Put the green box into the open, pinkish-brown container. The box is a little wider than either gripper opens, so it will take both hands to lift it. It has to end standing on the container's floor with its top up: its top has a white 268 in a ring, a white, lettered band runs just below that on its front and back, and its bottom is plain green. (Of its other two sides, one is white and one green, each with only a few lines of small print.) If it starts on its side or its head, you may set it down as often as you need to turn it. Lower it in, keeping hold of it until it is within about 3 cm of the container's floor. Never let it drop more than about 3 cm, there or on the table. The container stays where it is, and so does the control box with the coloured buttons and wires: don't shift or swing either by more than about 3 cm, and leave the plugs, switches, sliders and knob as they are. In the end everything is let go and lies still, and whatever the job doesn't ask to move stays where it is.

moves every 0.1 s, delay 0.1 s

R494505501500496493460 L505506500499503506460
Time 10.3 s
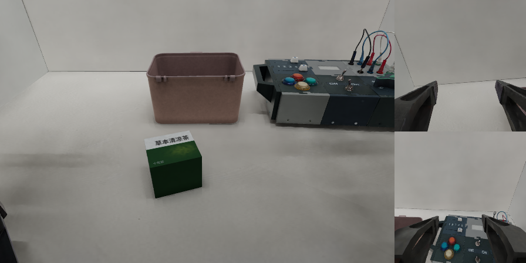C537 R567505363498531595400498498069 L430496359504516599599510494069

R489510502500491485460 L509512500498506512460
R480516502500484475469 L517518499497511520470
R472520502501479469488 L524523498496515525489
R464523502502474465500 L529526496496519530500
R460524501503470463500 L531528495497522533500
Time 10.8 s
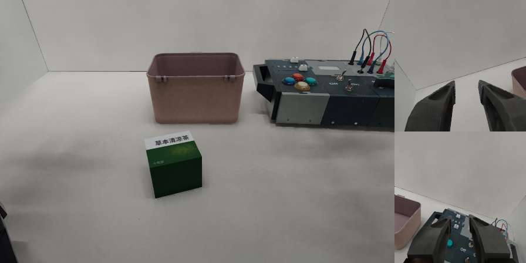C537 R562511364490534594406528480025 L436503358512522597593532481026

R456526498505467464500 L531530494498524534500
R455527496506466465500 L531531492498525535500
R452527492507463467500 L532530489500527534500
R451527488507462470500 L532531487500529534500
R451526485508460472500 L530531485501530533500
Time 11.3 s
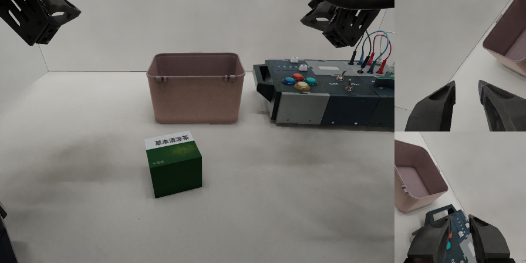C537 R545525363465541584454571446025 L449516355532536588552571452026

R451525484509459474500 L529531483501531533500
R451525480510457477500 L529532479501532531500
R452526476510456479500 L528533476502533530500
R455525472510455482500 L524535473501533527500
R458525469509455484500 L523536470500534525500
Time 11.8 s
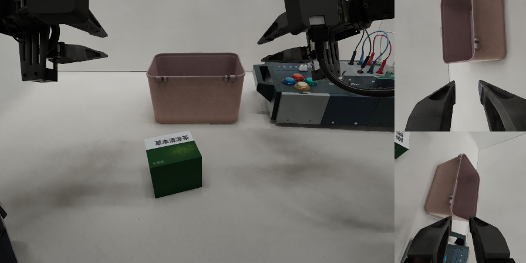C537 R525538355437552558521582447025 L461530346548554569487583445026

R462525466509454487500 L520537466498534523500
R465525464509453488500 L518537462497534521500
R471522465507456491500 L514536461495531518500
R475519466506458493500 L512534461494528514500
R482515472505465495500 L509528465493522511500
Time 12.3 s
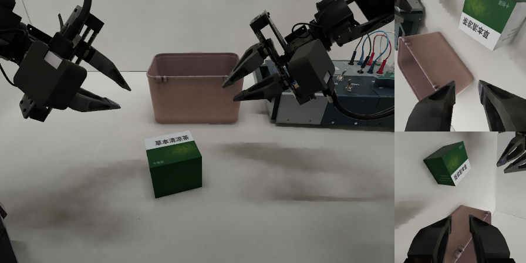C537 R511550341423563514561578486025 L469545331555572541438569462026

R486512476505470497500 L507523469493518508500
R490507484504479498500 L504516476494512505500
R492504488503485499500 L502513481495508504500
R494499494502491500500 L501507488497505502500
R496498497501495501500 L501504492498502501500
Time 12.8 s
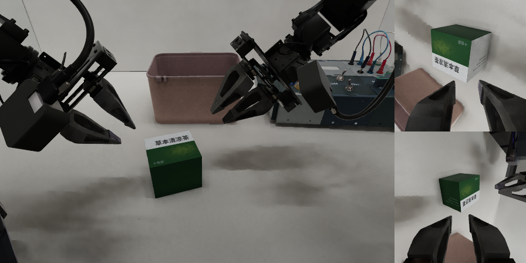C537 R506556333426566490565575512025 L471553321554581523424559472026

R497497499 L501502495
R497496500 L501501497
R497496500 L501501497
R497496501 L500501497
R497496501 L500502497
R497496501 L500501497
R497496500 L500501497
R497496501 L501501497
R498496500 L500502497
R497496500 L500501497
R498496500 L500501497
R498497500 L500501497
R498496500 L500501497
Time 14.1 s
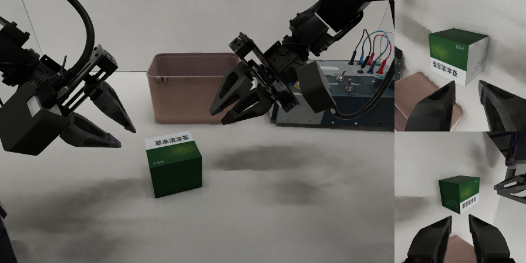C537 R506556333426566488565575513025 L471554320554581522423558473026

R498496500 L500501497
R498496500 L500501498
R498496500 L500501498
R497496500 L500501498
R498497500 L500501498
R498497500 L500501497
R499497501 L500501498
R499497501 L500501498
R499497501 L500501497
R499497501 L500501497
L500501498
R499498500 L500501497
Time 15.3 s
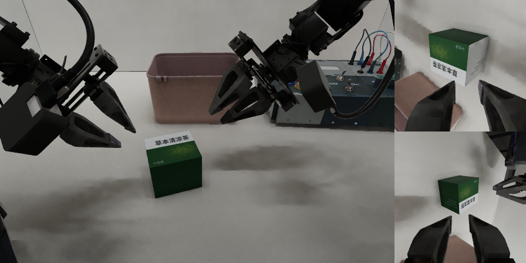C537 R506556333426566488564575514025 L471554320554581522423558473026

L500501497
L500501497
L500501498
R499511504500502500500 L498513502499501500500
R497522507 L497525506499502500500
R496531505 L497532505
R495532501 L499530505499497498500
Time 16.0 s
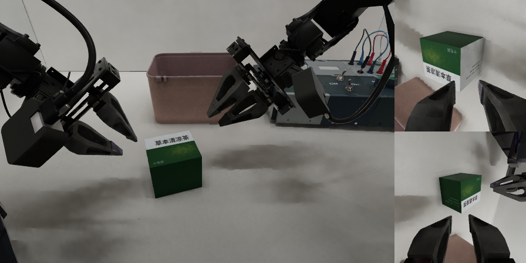C537 R505559334425565490564575515025 L470560320554582520422558477026

R496530498 L501525504499496498500
R496520497 L501516503498495499500
R495516498 L502513502498496499500
R494516498 L504511502
R494515496 L506509502
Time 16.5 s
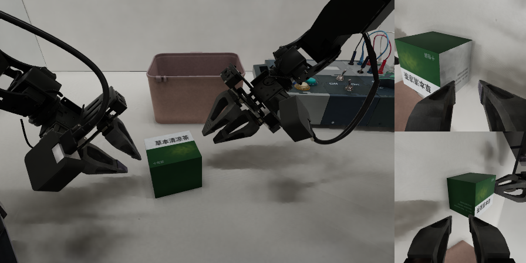C537 R502568334425565490564575514025 L470569321554582520423558474026

R493510496 L509504504
R492506495 L512501504
R490504494 L513499504
R490504493 L512499503
R491504494 L511498504
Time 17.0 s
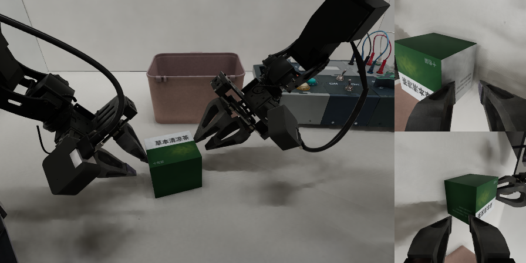C537 R499571333425565490564575514025 L474571322554582520423558473026

R492503493499499499500 L509498502
R493504491 L509497501501502499500
R494503491 L508497501
R494502491 L508497501
R494502490499497499500 L508497501
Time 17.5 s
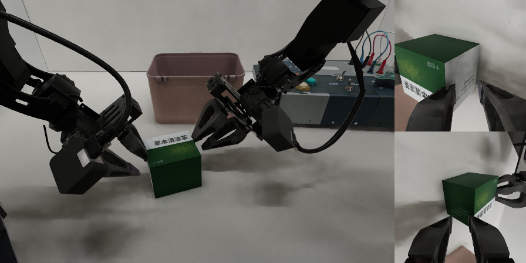C537 R497571334425566492565575513024 L474572322553582520423557472025

R494503490499497499500 L508497501
R494503490499497500500 L508496501
R494503489499497500500 L508496501
R494502490499497500500 L508496501
R494503489498497499500 L508496502502502499500
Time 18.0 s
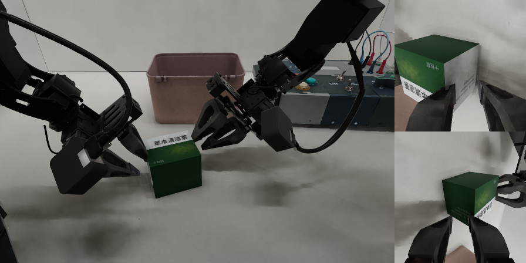C537 R497571334425566492565575513024 L475572322553582520423557472025

R494503489498496499500 L508496501
R494502489499496500500 L508496501
R494502490499497500500 L508496501502502499500
R494502489499497500500 L508495502502502498500
R494503489498497500500 L508496501502502498500
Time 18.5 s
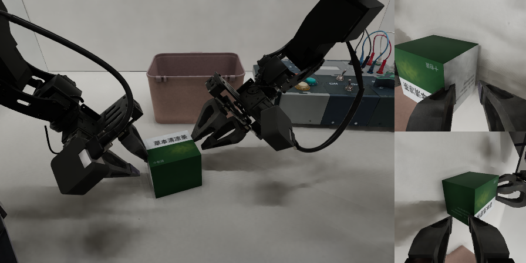C537 R497571334426566492565575514024 L475572322553583520422556472025

R494502489499497500500 L508495502502503498500
R497491490500497502500 L510484503504503497500
R499481491502496504500 L514474504507503496500
R505471494505496509500 L520464508513503493500
R509466495508495514500 L525458510518504491500
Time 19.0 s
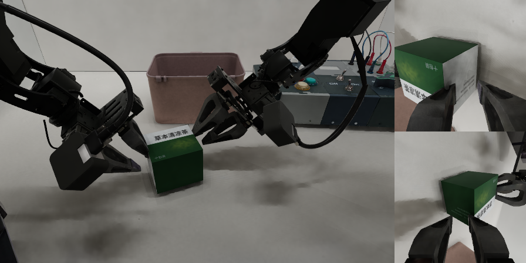C537 R498567335424564494563576516024 L476569323554581522423558475024

R510466497509495517500 L526458511520505489500
R510468497510495518500 L526460511521506488500
R509471497509494519500 L526462511521507486500
R507473498509493519500 L525463511521508486500
R504474498508493519500 L522464511520509485500
